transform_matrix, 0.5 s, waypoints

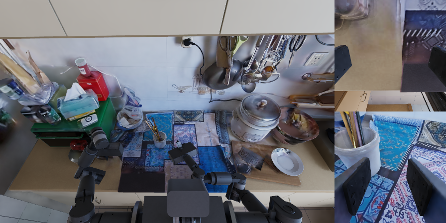R 463 13 115, 80 38 -46, 42 -91 0, 38. L 367 406 98, -3 -2 -100, -1 -100 2, 86. Camera -48 46 1062, 64 2 -77, 1 -100 -2
right matrix: 0.420 0.423 0.803 0.463 0.197 -0.906 0.375 0.013 0.886 0.000 -0.463 0.115; gripper: 0.038
left matrix: 1.000 -0.008 -0.028 0.367 -0.009 -1.000 -0.017 0.406 -0.028 0.017 -0.999 0.098; gripper: 0.086

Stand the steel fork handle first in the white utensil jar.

right matrix: 0.786 0.129 0.604 0.455 0.104 -0.992 0.078 -0.051 0.609 0.002 -0.793 0.090; gripper: 0.044
